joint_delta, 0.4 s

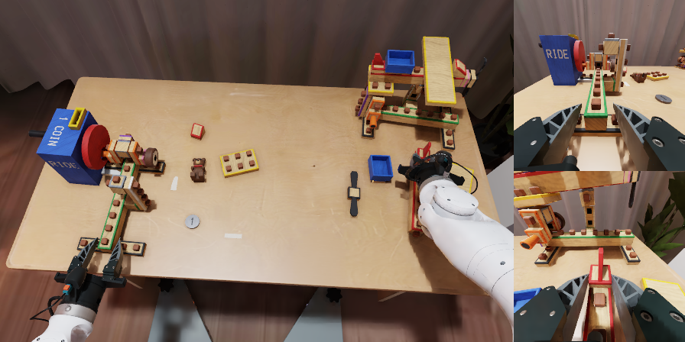R joints -42 -32 7 -66 90 -6 -15, 592 -451 47, 85 -15 -51, -17 -99 1, 30. L joints -37 50 92 -109 -32 -24 15, 307 318 41, 96 -1 -26, -1 -100 0, 49. Camera 105 -46 829, 47 3 -88, 7 -100 0

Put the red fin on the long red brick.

R497492498513499499508519 L500500500500500500500501
